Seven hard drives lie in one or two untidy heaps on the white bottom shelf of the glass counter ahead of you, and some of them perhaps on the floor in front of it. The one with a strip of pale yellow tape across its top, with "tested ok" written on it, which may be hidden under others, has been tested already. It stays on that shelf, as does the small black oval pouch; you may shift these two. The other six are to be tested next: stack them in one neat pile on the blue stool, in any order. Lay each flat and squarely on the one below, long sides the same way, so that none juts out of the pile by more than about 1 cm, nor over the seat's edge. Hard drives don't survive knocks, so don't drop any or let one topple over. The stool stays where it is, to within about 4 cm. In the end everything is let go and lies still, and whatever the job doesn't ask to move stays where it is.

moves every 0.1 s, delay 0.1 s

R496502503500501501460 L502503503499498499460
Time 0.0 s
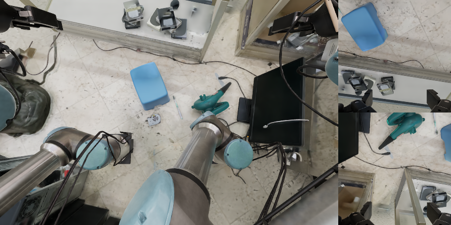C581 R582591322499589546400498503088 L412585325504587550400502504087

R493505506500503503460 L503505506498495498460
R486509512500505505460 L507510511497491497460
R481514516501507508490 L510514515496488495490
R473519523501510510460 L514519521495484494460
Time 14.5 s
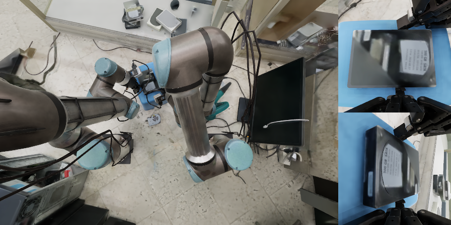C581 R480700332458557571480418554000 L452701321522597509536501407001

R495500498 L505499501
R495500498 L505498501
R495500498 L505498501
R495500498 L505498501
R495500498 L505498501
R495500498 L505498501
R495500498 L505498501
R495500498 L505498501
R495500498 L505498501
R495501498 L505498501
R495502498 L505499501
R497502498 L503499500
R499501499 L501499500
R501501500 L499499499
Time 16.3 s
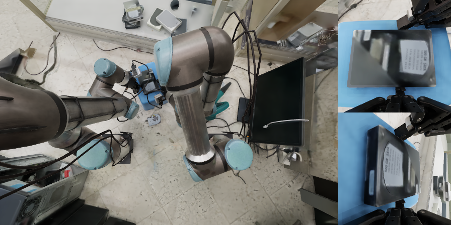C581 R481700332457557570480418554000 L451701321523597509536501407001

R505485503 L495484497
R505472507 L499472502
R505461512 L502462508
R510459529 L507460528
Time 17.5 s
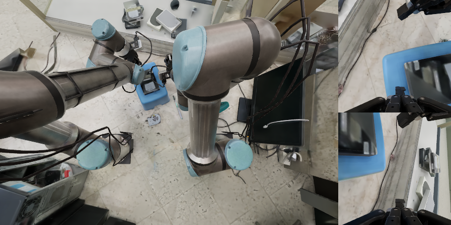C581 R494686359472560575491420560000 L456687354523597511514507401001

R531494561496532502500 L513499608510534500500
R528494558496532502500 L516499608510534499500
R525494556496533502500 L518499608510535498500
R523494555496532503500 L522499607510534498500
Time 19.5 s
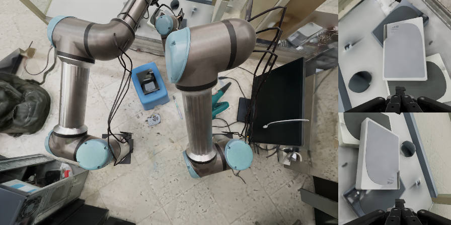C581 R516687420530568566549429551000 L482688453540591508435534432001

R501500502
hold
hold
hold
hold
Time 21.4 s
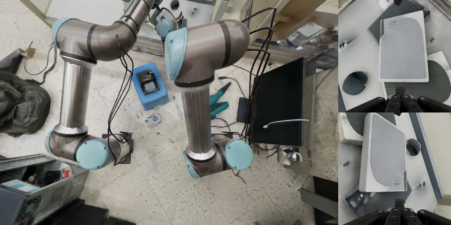C581 R516694421530569566549429551000 L483695453540591507435534432001

R497518503 L503520497
R496513503 L503515497
R496508503 L503510497
R496504503 L503507497
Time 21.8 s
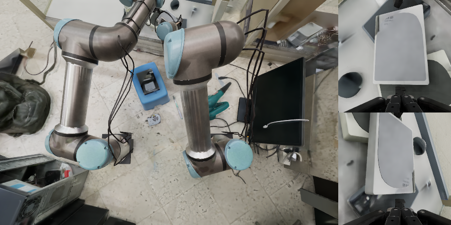C581 R516699422530569566549429551000 L483700452541591507435534432001

R496502503 L503505497
R496501503 L503503497
R496501503 L503502497
R497500503 L504500497
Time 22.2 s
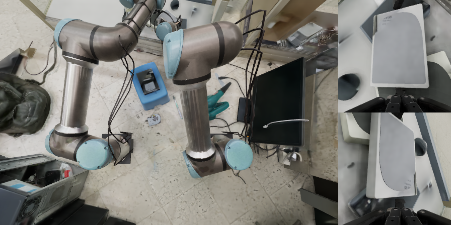C581 R515700423530569566549429551000 L484701452540591507435534432001

R497500503 L504499497
R497500503 L504498498
R496500503 L504499497
R495500503 L505499497
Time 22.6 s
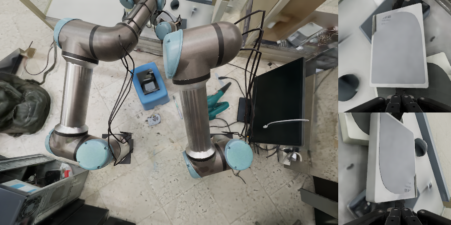C581 R515700423530569566549429551000 L484702451540591507435534432001

R495498503 L506497497
R495496502 L506495497
R495492502 L506491497
R495488502 L506488497
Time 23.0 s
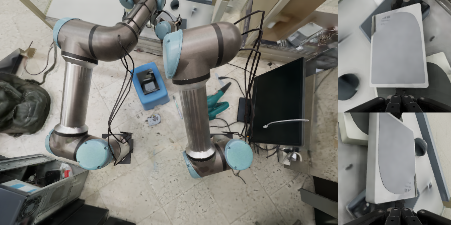C581 R515700424531569566549429551000 L484701451540591508435534432001

R495488502 L506489497
R495488502 L506491498
R495490502 L506494498
R495492501 L507497497
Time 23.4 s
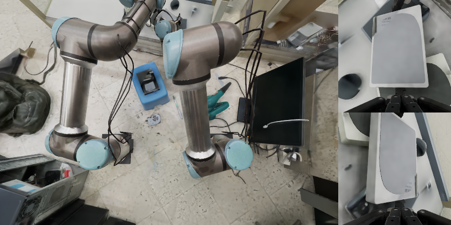C581 R515699424531569565549429551000 L484699451540591508435534432001

R495493502 L507497498
R495493502 L507498498
R495494502 L507498498
R495494502 L507498498
R495494501 L507499498
R495494501 L507499497
R495495501 L507499497
R495495501 L507499497
R495495502 L506499497
R495495502 L506499498
R495494502 L506499498
R494490499 L506495495
R493486495 L505490492
R490482486 L502487483500502499500
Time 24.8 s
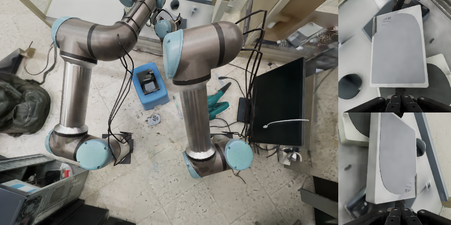C581 R515698424531569565549429551000 L484698451540591508435534432001

R487480478501501500500 L500485476
R484481467 L497485465500504499500
R481482458501503500500 L495486457499505499500
R477485446501504501500 L492488447499506499500
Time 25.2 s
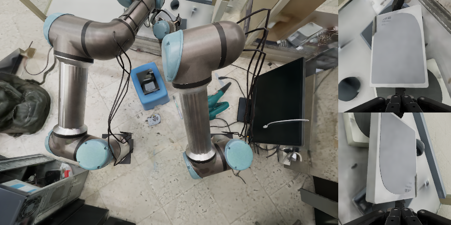C581 R513695419532569565549429551000 L482695446540591508434534433001

R474487437501505501500 L490490439499507499500
R472489430501506501500 L489492433499508499500
R470490426501507501500 L488493429500509499500
R470490423501508501500 L488494427500509499500
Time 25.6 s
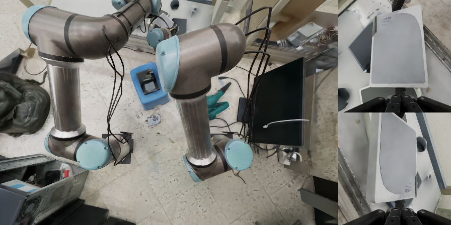C581 R508693404535569564551429549000 L479693433540591505431534436001

R469491422501509501500 L487494426500510499500
R469491421501509501500 L488494425499510499500
R469491421501510501500 L488495425499511499500
R469491421501510500500 L488495424499511499500
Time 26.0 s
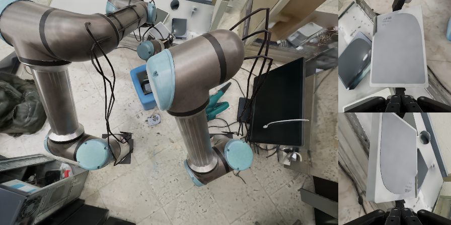C581 R501692385539569561555429545000 L474692417540591503426534441001

R469491421501510500500 L488495424499511499500
R468491421501510500500 L488495424499511499500
R468491421502510501500 L488495424499511499500
R469491421502510501500 L488495423499511499500
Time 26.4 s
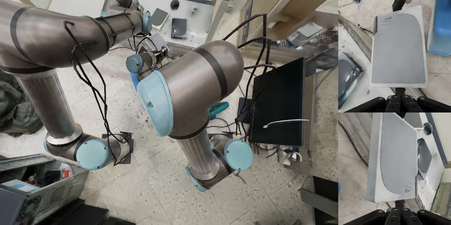C581 R493691366545569557558429540000 L470691400540591499422534448001

R469491421502510501500 L488495423499511499500
R469491421502510501500 L488495422499511499500
R469491421501510500500 L488495421500511499500
R470491422501510500500 L488495421500510499500
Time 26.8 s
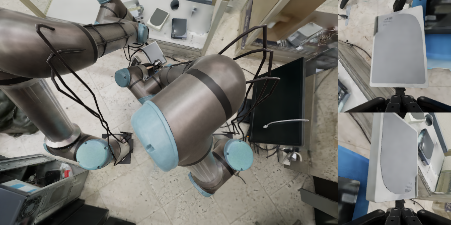C581 R486690347549569553562429534000 L465689383540591495417534455001

R470491423501509500500 L488496421499510499500
R472492428502508500500 L488498425499509500500
R474494433502507501500 L488499429499507500500
R477498442502505501500 L489503437499506500500
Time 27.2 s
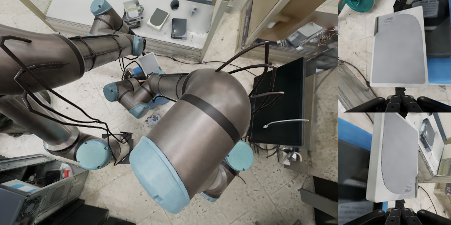C581 R479689327554569549564429530000 L461688365540591492414534462001

R479501450502504501500 L490507444499505500500
R484506462501503501500 L493512455499504499500
R487509472 L495515465
R491509484 L498515476
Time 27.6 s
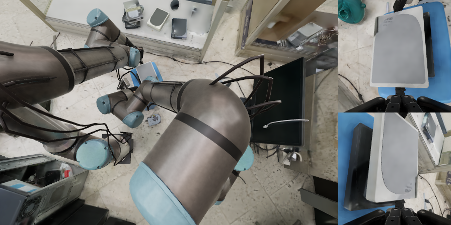C581 R474690314556568547565429527000 L458689353539591491413534466001

R493510492 L500514484
R495508498 L502512489
R496506501 L502510492
R496504502 L503509494
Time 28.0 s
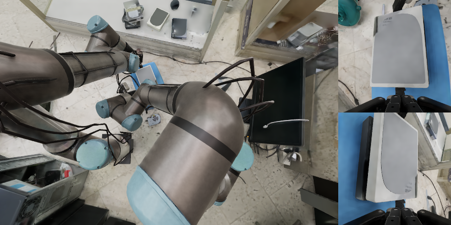C581 R473693311556569546565429527000 L457692349540591490412535467001

R496503503 L503507495
R497501503 L503506495
R497500504 L503504496
R497499504 L503503495
